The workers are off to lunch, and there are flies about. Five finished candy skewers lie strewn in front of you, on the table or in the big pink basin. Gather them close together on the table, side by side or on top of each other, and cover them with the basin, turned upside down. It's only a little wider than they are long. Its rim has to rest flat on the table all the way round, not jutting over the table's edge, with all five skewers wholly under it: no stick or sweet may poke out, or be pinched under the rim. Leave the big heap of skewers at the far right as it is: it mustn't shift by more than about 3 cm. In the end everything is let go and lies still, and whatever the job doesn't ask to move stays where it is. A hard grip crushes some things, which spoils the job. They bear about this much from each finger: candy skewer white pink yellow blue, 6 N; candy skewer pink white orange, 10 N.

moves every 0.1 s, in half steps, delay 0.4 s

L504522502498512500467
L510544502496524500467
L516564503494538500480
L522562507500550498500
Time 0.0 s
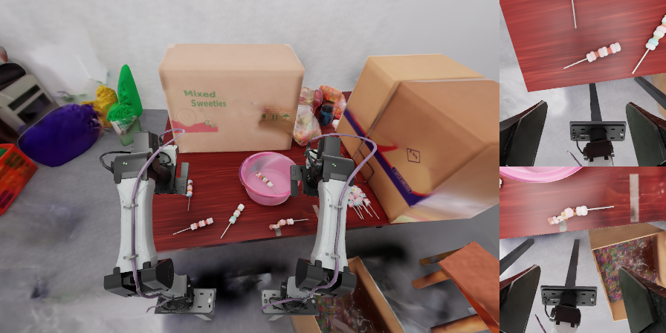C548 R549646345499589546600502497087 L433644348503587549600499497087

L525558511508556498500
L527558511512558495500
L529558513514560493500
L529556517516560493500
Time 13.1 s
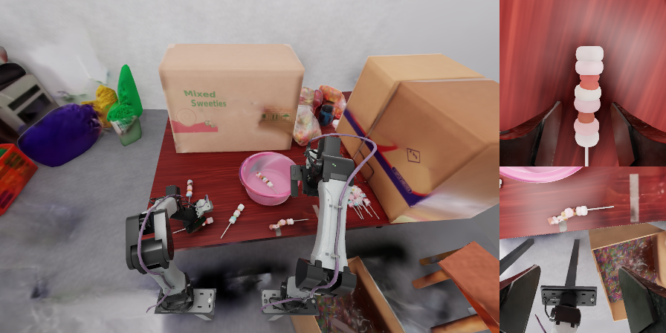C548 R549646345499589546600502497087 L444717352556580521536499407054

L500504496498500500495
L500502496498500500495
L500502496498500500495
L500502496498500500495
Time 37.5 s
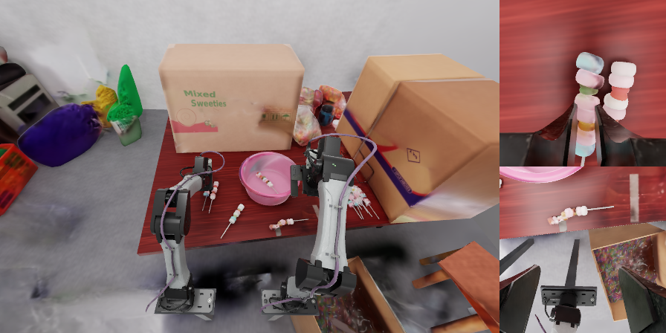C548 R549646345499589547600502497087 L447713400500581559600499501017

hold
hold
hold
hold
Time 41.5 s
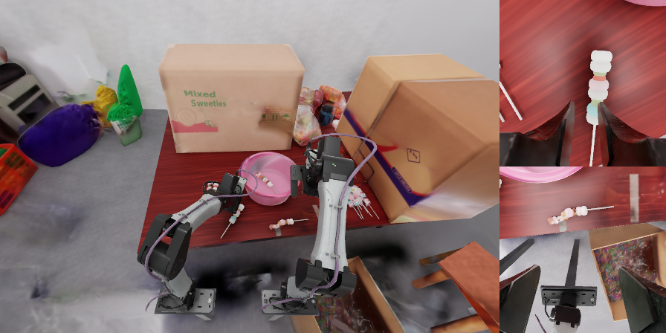C548 R549646345499589547600502497087 L483704366523583550590501456026

L512476497506506492500
L512476497506506494500
L512478497506506494500
L510478500506506494500
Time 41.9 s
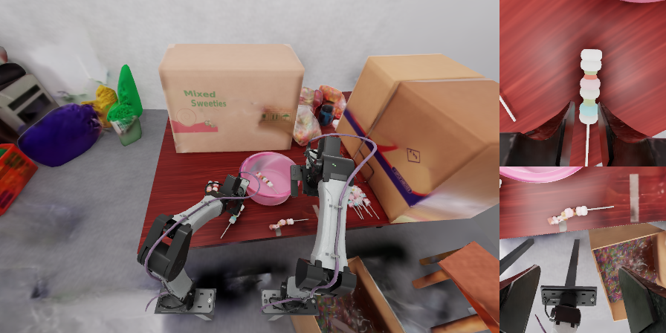C548 R549646345499589547600502497087 L485704364525583549589501454026

L510480500506504494500
L508488500504504496500
L506496498
hold
hold
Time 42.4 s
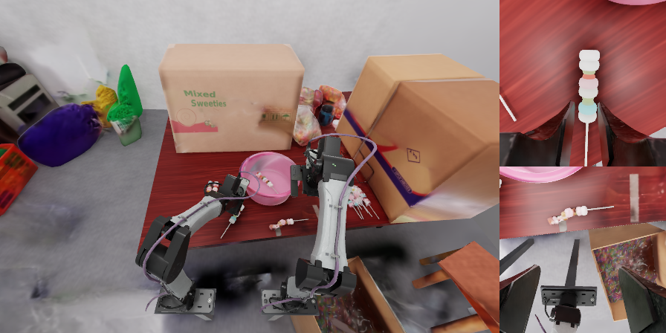C548 R549646345499589547600502497087 L485702364527582551588500453026

hold
hold
L494526496500498500529
L492546492500498500529
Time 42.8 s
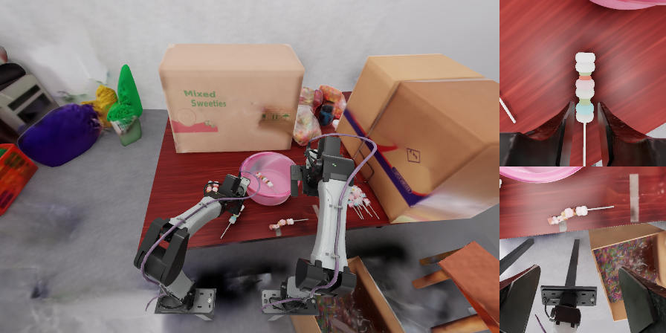C548 R549646345499589547600502497087 L486701364529581551587500451026

L489556488500498500519
L494534500
L498526510
L501524514
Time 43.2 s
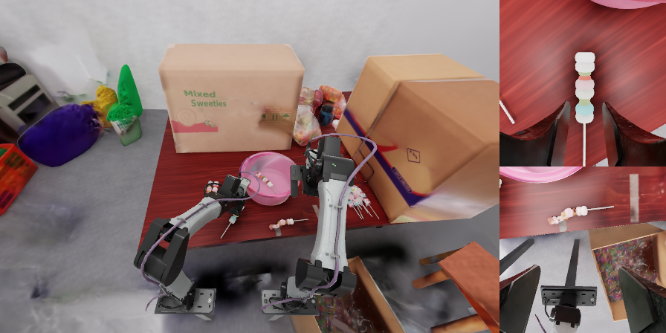C548 R549646345499589547600502497087 L486703363529581551587500451045

L498534508
L498538506
L496538506
L496538504
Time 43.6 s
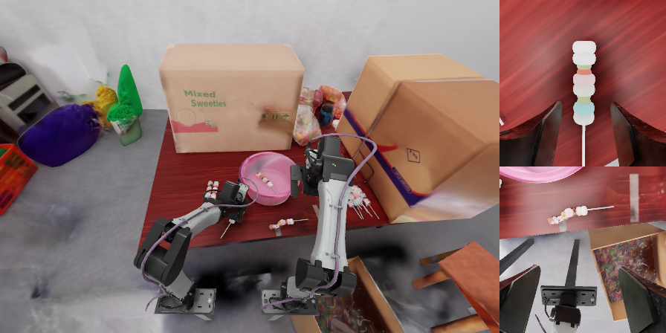C548 R549646345499589547600502497087 L485708361529581551587500451054

L496538502
L496538502
L496534502
L496528502
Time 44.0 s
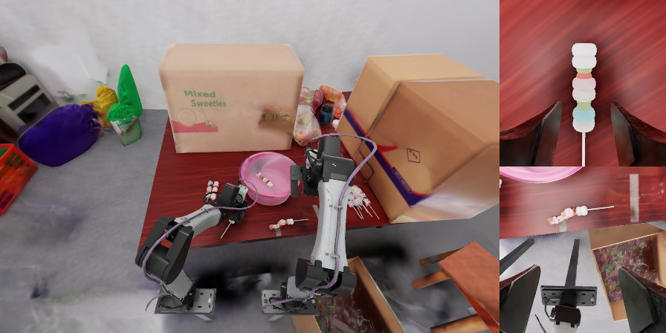C548 R549646345499589547600502497087 L485711362530580553587500451054

L496522502
L494522502494498502500
L494524500494498502500
L496518500494498502500
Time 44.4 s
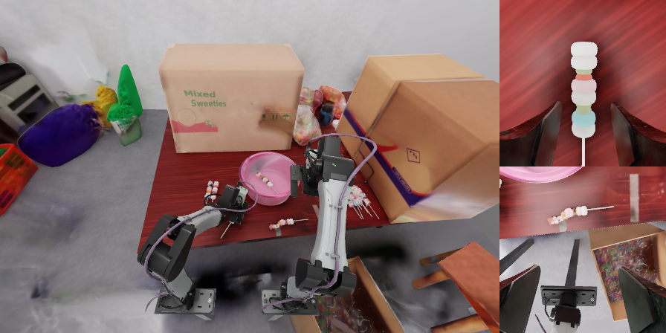C548 R549646345499589547600502497087 L485714362530580553587500451054

L498508500
hold
hold
hold
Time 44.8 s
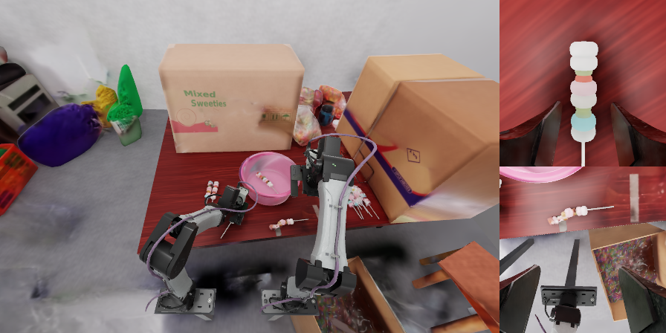C548 R549646345499589547600502497087 L485716362529581551587500451054

hold
L500498502500500500466
L500498502500500500466
L500498502500500500478
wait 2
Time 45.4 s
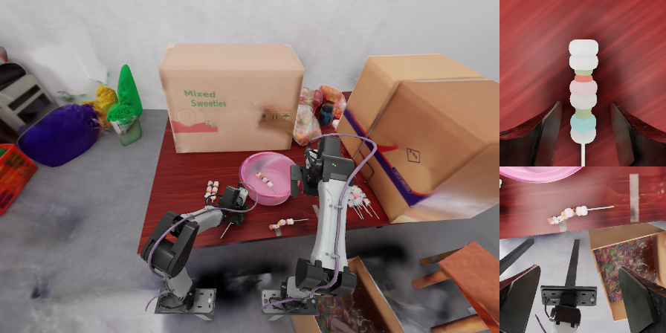C548 R549646345499589547600502497087 L485717361529581551587500451048

hold
hold
hold
hold
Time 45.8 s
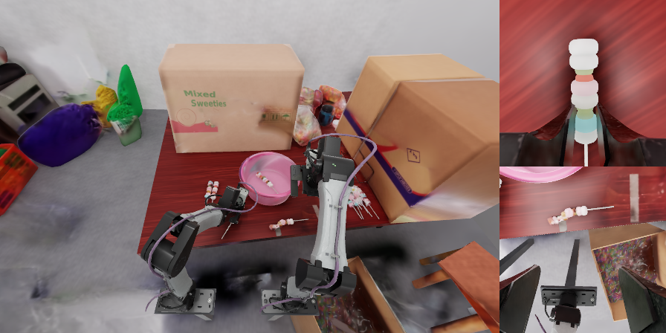C548 R549646345499589547600502497087 L485717361529581551587500451022

L500458504
L498420504
L471398529500488500500
L442392547498478500500
L444428533496480502500
L462468502492488504500
L487502473488498505500
L497504470490500504500
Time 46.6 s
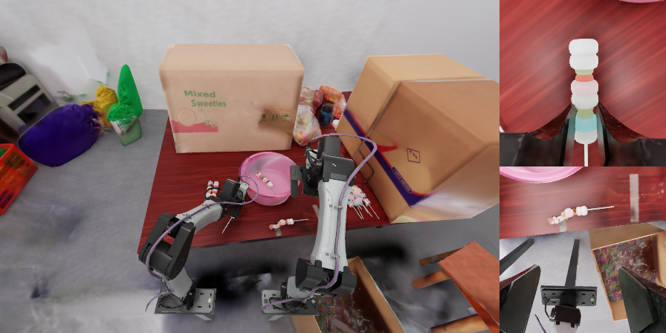C548 R549646345499589547600502497087 L484707367528580553589499454022

L499500480
L501496484
L501494488
L500492492
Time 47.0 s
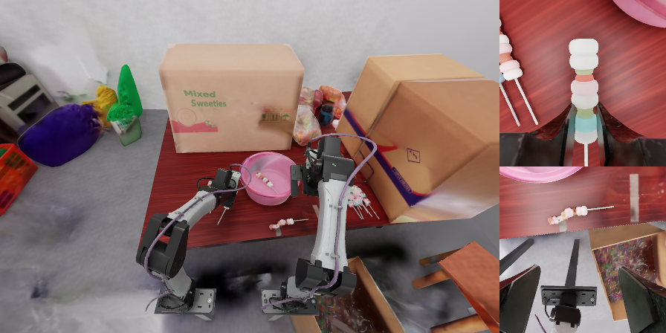C548 R549646345499589547600502497087 L478701371524581554592499461022

L498492496
L498492500
hold
hold
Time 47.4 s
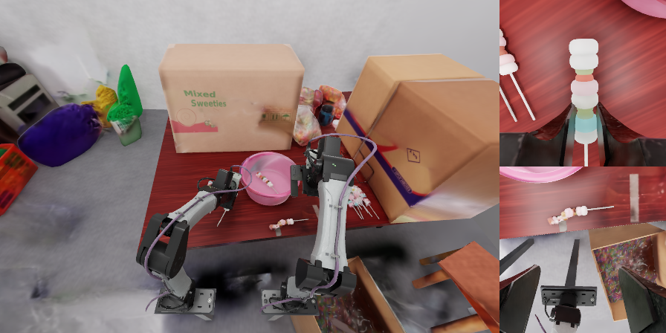C548 R549646345499589547600502497087 L478701369523583551592499460022

hold
hold
hold
hold
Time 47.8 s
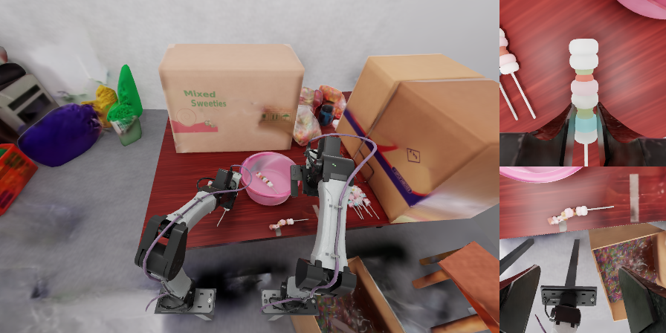C548 R549646345499589547600502497087 L478700369524582552592499460021

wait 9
L479500521500492500500
L458496542500482500500
L441492563500476500500
L447492563500478500500
L447496567500476500500
L447502565498476500500
L437504573498472500500
L445504561498476500500
L445510559498476500500
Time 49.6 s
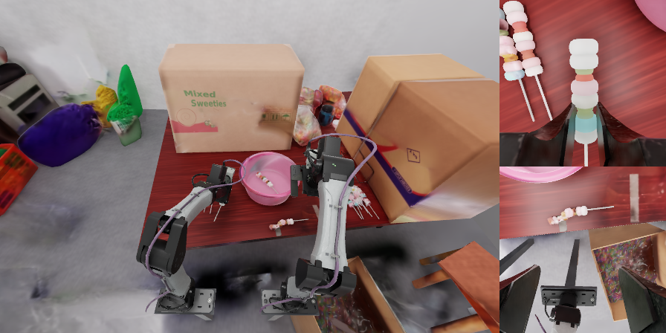C548 R549646345499589547600502497087 L471699376518581555595499469021

L447514561498478500500
L441518567500476500500
L445518559500478500500
L458526544500482500500
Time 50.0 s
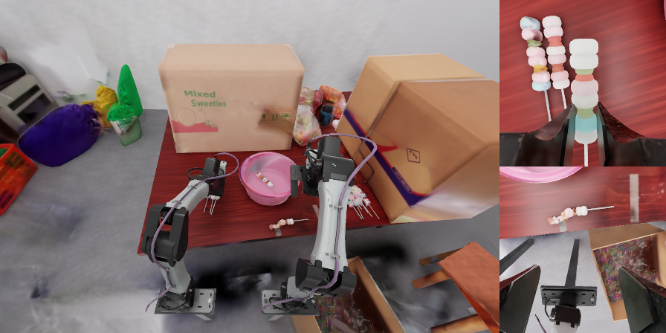C548 R549646345499589547600502497087 L463699385512581557598499481021

L474528537502488500500
L482530533504492500500
L486528535506494500500
L484524533506494500500
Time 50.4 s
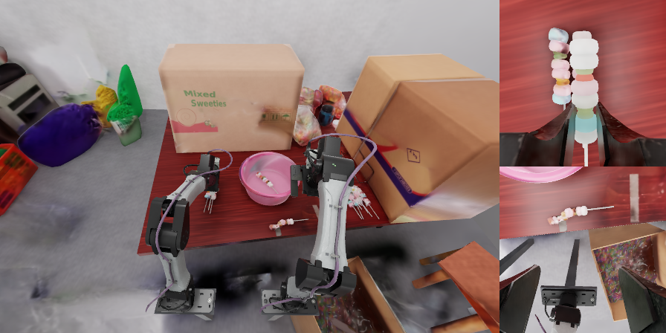C548 R549646345499589547600502497087 L456702391505582557600499492021

L483528529504494500500
L483532525502494500500
L483534523502494500500
L483534521502494500500
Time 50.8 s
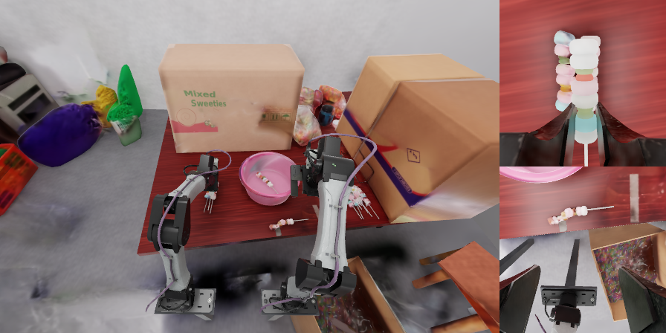C548 R549646345499589547600502497087 L455705393504582557600499494021

L485530517
L485528515
L487526513
L487524511
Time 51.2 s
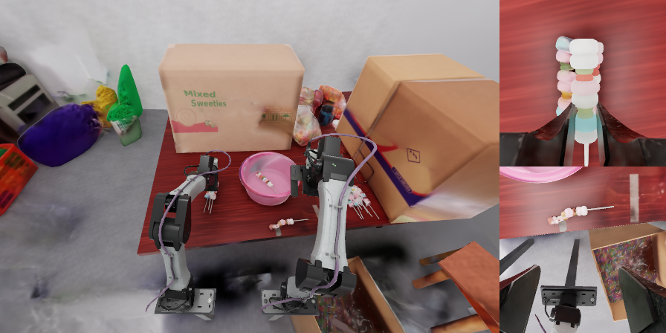C548 R549646345499589547600502497087 L454707395503582558600499496021

L487524511
L487524511
L488522509
L492512504
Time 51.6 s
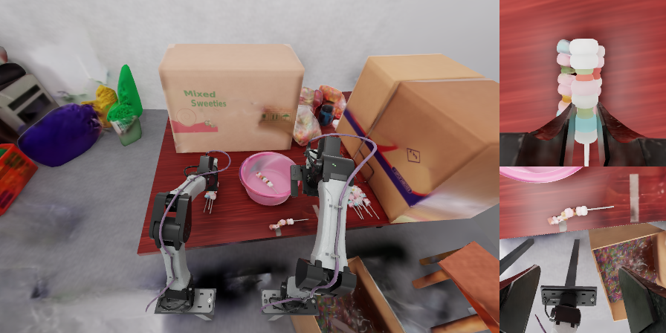C548 R549646345499589547600502497087 L454707396503581559600499496021

L498500504
L500496502
hold
hold
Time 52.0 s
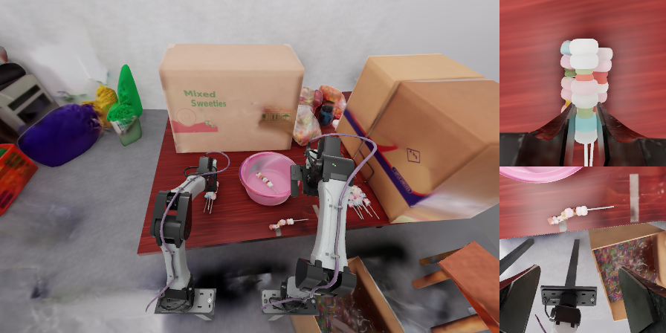C548 R549646345499589547600502497087 L452711397502582558600500498021

hold
R496520502496512502467 L500498500500500500517
R494540504492526504467 L500498500500500500517
R490558506490538504479 L498468498500500500512
R490558508494544502500 L498438496
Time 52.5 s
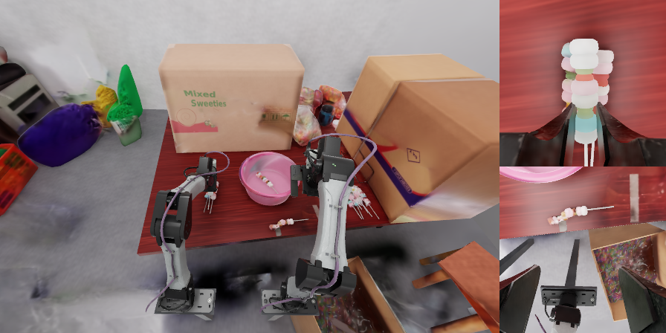C548 R549646345499589547600502497087 L452711397502581558600499498021

R495542512500542498500 L496422494
R499534512504542498500 L485402483500496498500
R501532514506542496500 L474390465500492498500
R499538512504544496500 L466386450498490498500
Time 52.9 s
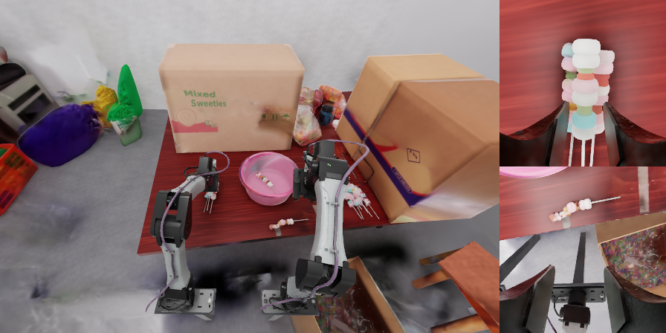C548 R548654345500592539599505488055 L452711397502582558600500498038

R500524510504534496500 L476408459498492498500
R501524512504534496500 L472430449496492498500
R502528510504536494500 L465452436494488496500
R498542508502538494500 L452458420492486496500
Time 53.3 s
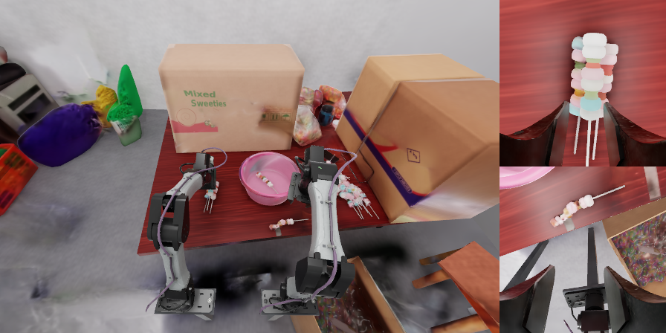C548 R546662346506594535595505470055 L449703394500582557600499501038

R500532506502532496500 L462468428492488496500
R502530510504532494500 L466472426492490496500
R503532512506536494500 L468478421490490494500
R498544510502538494500 L459482408488486495500
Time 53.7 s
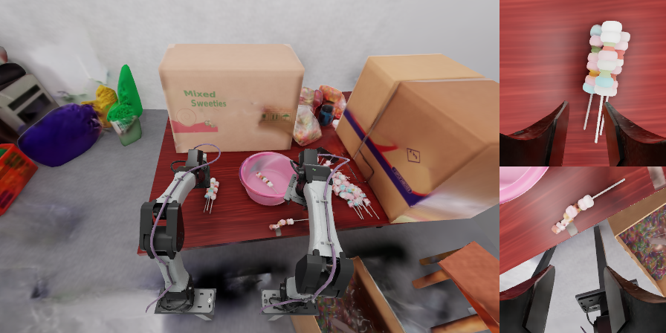C548 R545667347512594532590504456055 L443694389497583556600499507038

R500534508502532494500 L470478425492490494500
R500534510504532492500 L472478425492490494500
R501542512502536492500 L472480421490490494500
R498554508500538492500 L463482408490488492500
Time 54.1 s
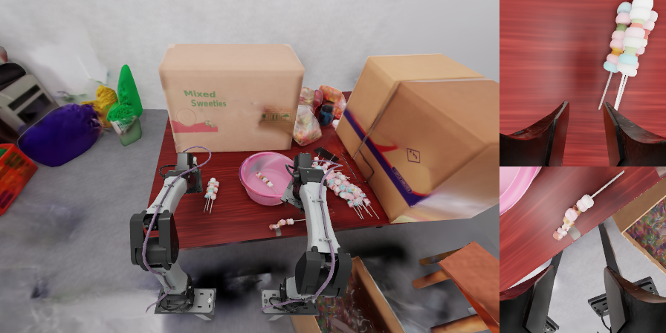C548 R544673347516594529583503444055 L435691379493584554599499515038

R502542510500532492500 L474482423492492494500
R504546510500534492500 L478482423492492494500
R502548510502536490500 L478484423490494494500
R500556508500538490500 L468486409488490493500
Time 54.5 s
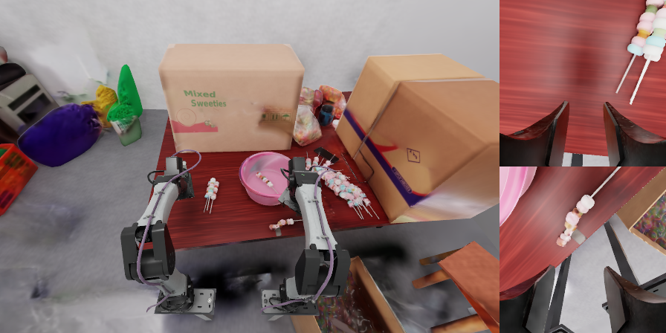C548 R542678348521594527574503433055 L428689370489585551597499523038

R502546506500532490500 L478486423490494492500
R504544508502532490500 L482486423492496492500
R504546506501536488500 L484488421492498492500
R502556506501538488500 L474486409490496492500
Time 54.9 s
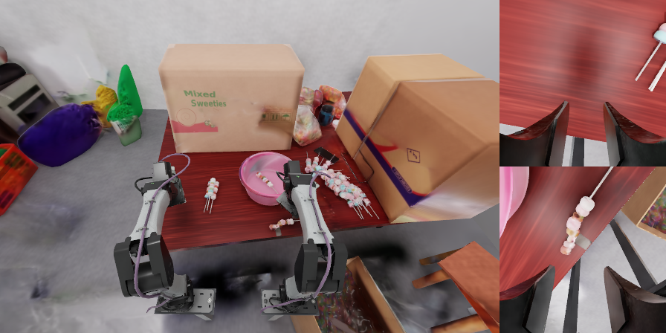C548 R541684348525594523563502423055 L420687361484586548594499533038

R504548504499532488500 L486486427492500492500
R504546504501532488500 L491488428492500492500
R504546504501534486500 L488490424492500490500
R502552502501536486500 L480490415492496490500
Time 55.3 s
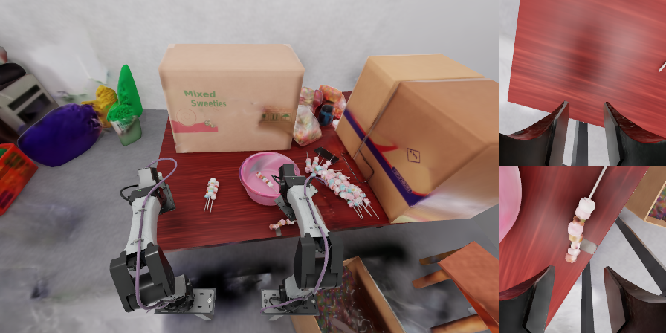C548 R540690350530593520552502414055 L412686351480588544591500542038

R506546498499530486500 L491488428494500492500
R510530498499522488500 L501490438494504492500
R512516497501514488500 L507494448494506490500
R512512495500508490500 L506494450496504490500
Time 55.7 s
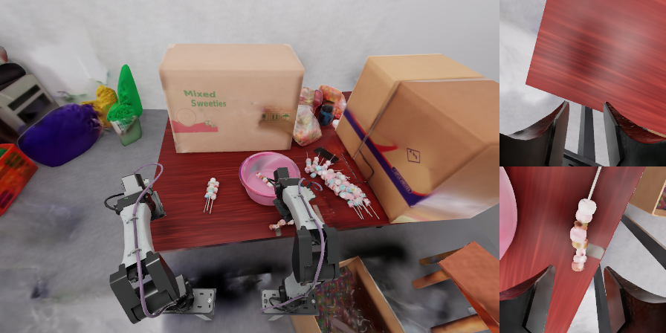C548 R538696351534593516539501408055 L404684341477589540587501549038

R510512492498506490500 L508494456496504490500
R510512490496504490500 L514492463498506492500
R510512490496502490500 L517492469498508492500
R508512490496502492500 L519492473500508492500
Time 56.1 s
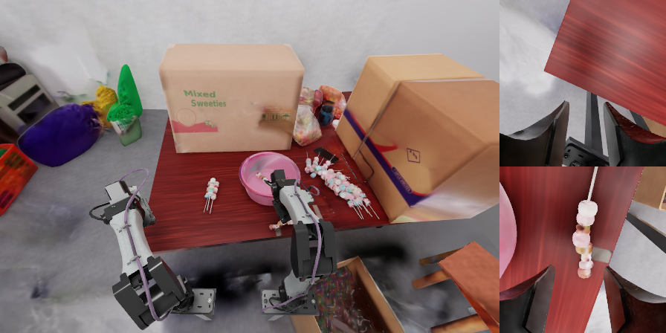C548 R538699352537592514530503405055 L399683333474589537584502554038

R506508494496502494500 L519492475500508492500
R504504498 L519492475500506492500
L519490477500506492500
L521492481500508492500
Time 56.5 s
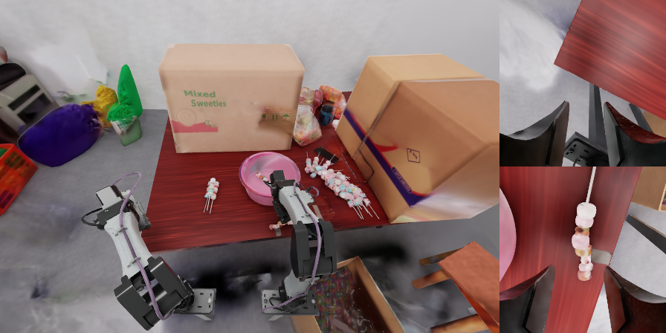C548 R539700352539591514529502404055 L396682328474590535582502557038

L525492487502508492500
L528490491502510492500
L528490493502510492500
L528490491502510492500
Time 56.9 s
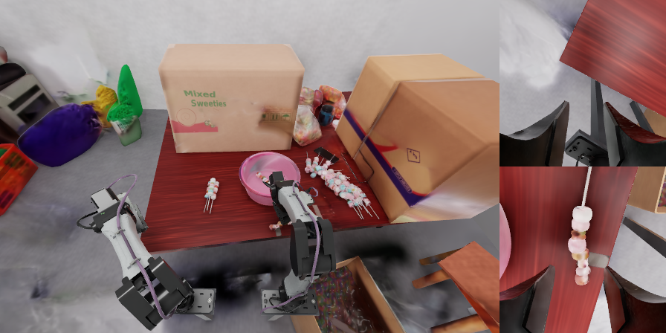C548 R539701351542590512528500404055 L394682326473590533581503558038

L526490493502508494500
L522490495502506494500
L514494497502504496500
L508498500
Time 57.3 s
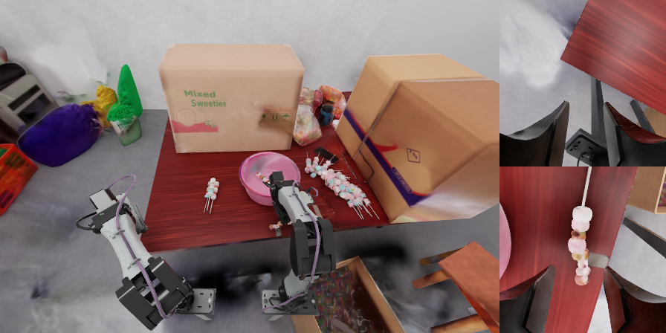C548 R539701351542590512528500404055 L394682325474591533582502558038

hold
L498496502
L498496502
L496496502
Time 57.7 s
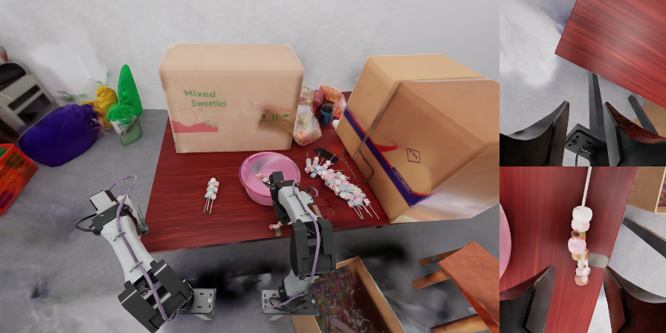C548 R539701351542590512528500404055 L397681324478591535583499556038

L496496502
L496496502
L496496502
L496496502
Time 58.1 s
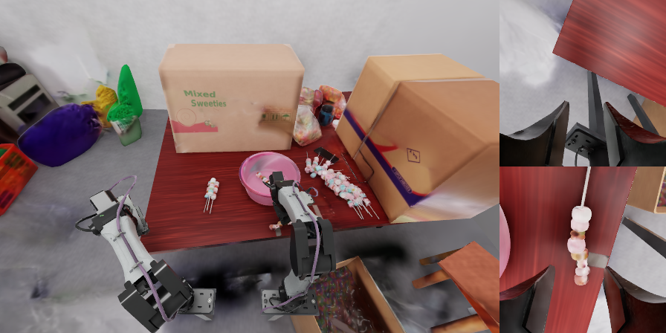C548 R539701351542590512528500404055 L398682324478591535583499555038

L496496502
L496496502
L496496502
hold
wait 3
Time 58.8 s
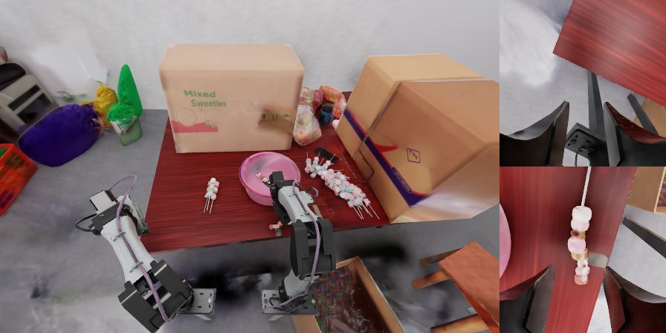C548 R539701351542590512528500404055 L398681324478591535583499555038

R498526502
R498544504500496500500
R498560504
R498554502
R498548504
R498540508
R498542504
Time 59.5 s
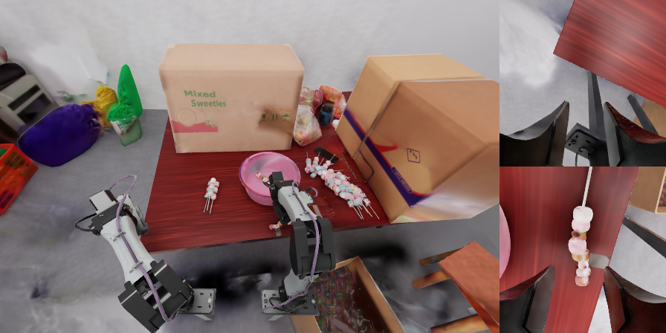C548 R539703351542590512528499404055 L398681324478591535583499555038

R500542502
R500538502
R500536502
R500536502
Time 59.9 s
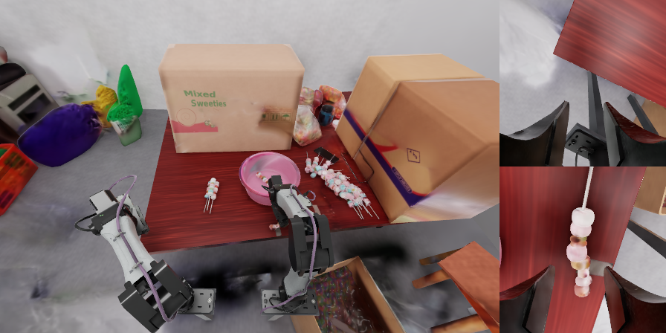C548 R539708351542590512528499404055 L398681324478591535583499555038

R500536500
R500530498
R500524498
R500520498
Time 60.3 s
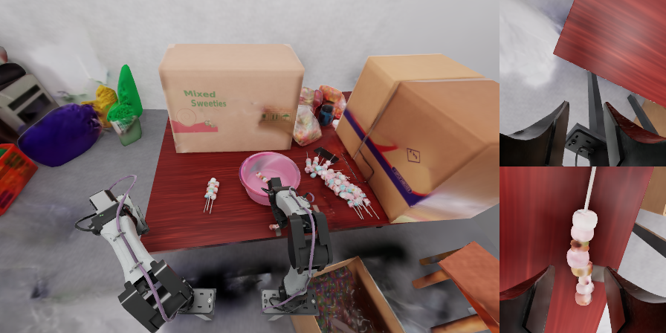C548 R539712352542590512528500404055 L398681324478591535583499555038

R500518496
R500518494
R502518494
R502514494
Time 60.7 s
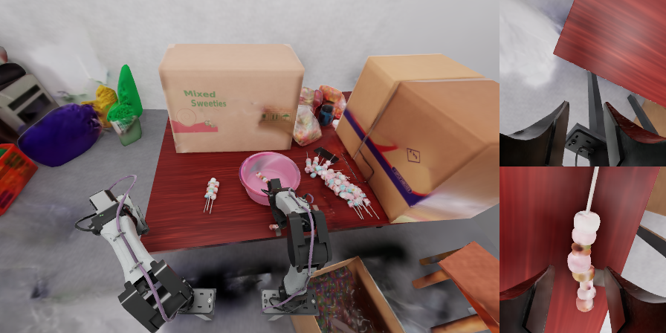C548 R539714352542590512528500404055 L398681324478591535583499555038

R500508500
hold
hold
hold
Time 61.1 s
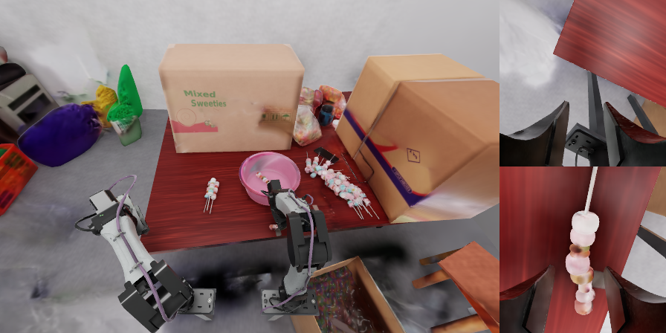C548 R539715351542590512529500404055 L398681324478591535583499555038

hold
hold
hold
hold
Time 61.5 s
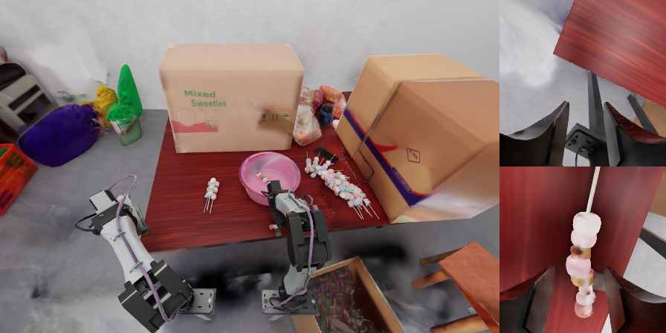C548 R539716352541590513529500404055 L398681324478591535583499555038

R500500496498500500464
R500500498498500500464
R500500498498500500478
hold
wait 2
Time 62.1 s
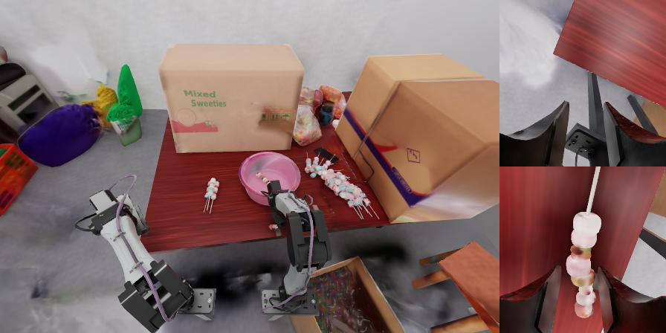C548 R539716352541590513529500404031 L398681324478591535583499555038

R500498498500500500506
hold
R494462496500498500500
R488424495498496502500
R470420493498492502500
R458424498504490504500
R455446490502488504500
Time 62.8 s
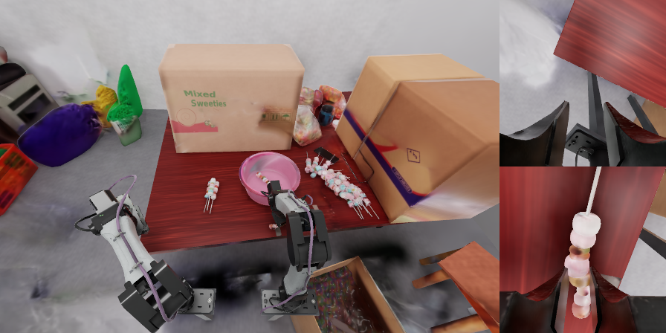C548 R539716352542590513529500404022 L397681324478591535583499555038

R461460488502492504500
R470464495504496506500
R472462501506498506500
R476462505508500506500
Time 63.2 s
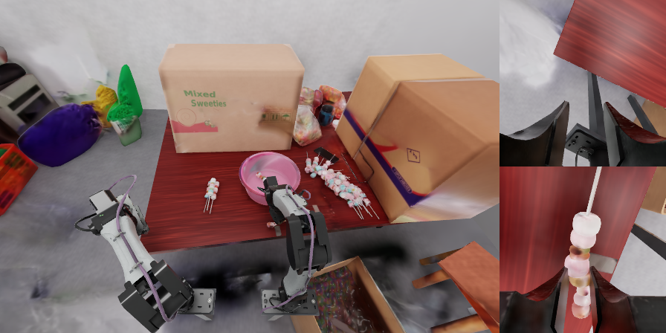C548 R535709351541590512535497406022 L397681324478591535583499555038

R476462507510500506500
R476464507510500506500
R476464507510500506500
R480464509512502505500
